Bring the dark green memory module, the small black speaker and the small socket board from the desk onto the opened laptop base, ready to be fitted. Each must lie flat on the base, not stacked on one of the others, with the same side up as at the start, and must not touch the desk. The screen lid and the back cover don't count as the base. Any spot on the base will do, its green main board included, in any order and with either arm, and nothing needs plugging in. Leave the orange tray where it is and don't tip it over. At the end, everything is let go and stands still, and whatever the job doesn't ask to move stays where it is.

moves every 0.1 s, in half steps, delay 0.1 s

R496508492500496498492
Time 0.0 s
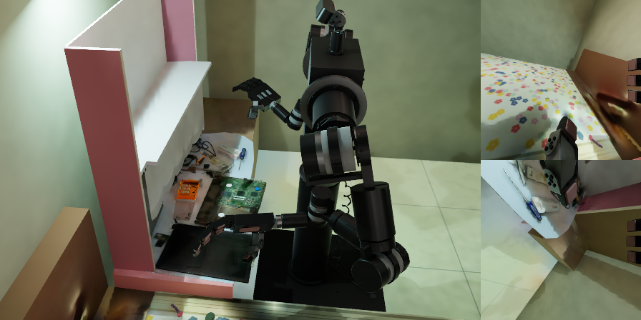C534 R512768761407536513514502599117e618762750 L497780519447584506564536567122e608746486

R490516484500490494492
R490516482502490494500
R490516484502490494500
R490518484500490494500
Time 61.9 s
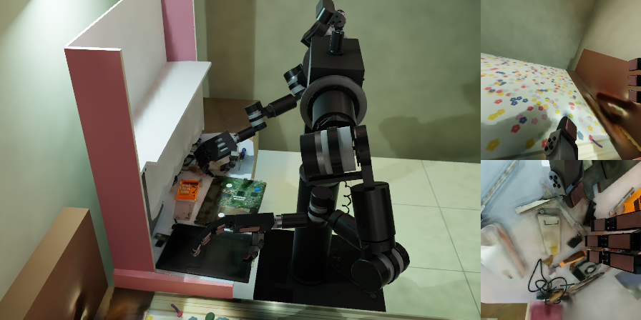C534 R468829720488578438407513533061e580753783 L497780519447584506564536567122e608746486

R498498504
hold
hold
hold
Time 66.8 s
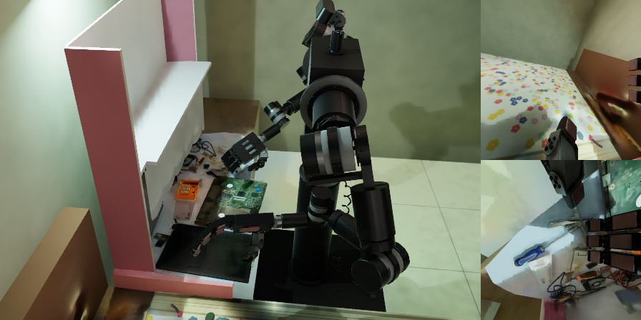C534 R504829718499584446404513523062e601749794 L497780519447584506564536567122e608746486

R522500498
R522500496
R526500498502502500500
R522500498
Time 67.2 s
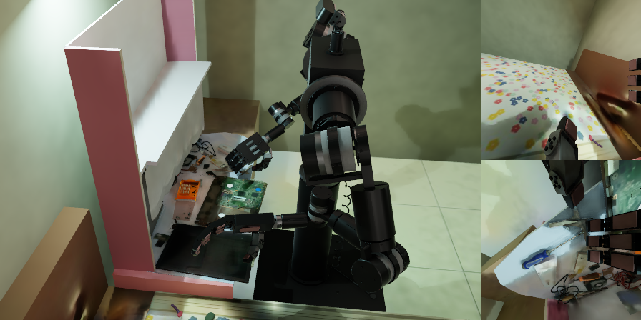C534 R509829718498585448404513524062e606749793 L497780519447584506564536567122e608746486

R522500496502500500500
R526500498504502500500
R522500498
R506480494492500504513
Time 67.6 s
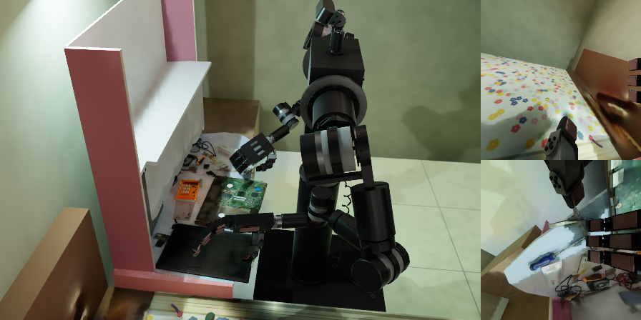C534 R514829717497586450404512526062e612749791 L497780519447584506564536567122e608746486

R494460492486500508513
R488478494484500510515
R484498494480498512511
R488504496484500510500
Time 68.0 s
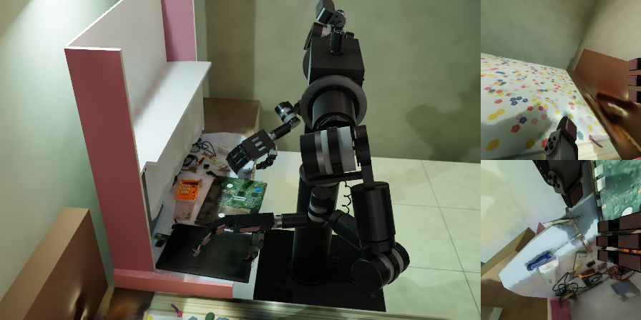C534 R512824715492579440403508524085e616749790 L497780519447584506564536567122e608746486

R490504496490502508500e524512466
R490504494490500506500e520512466
R490502496490500506500
R490500496492500506500
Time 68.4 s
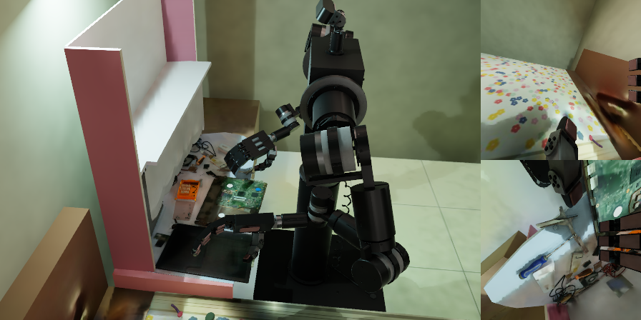C534 R510824714488573432403505523086e619751785 L497780519447584506564536567122e608746486

R492504496496500502482
R492504498500500500482
R492502498
R492502496
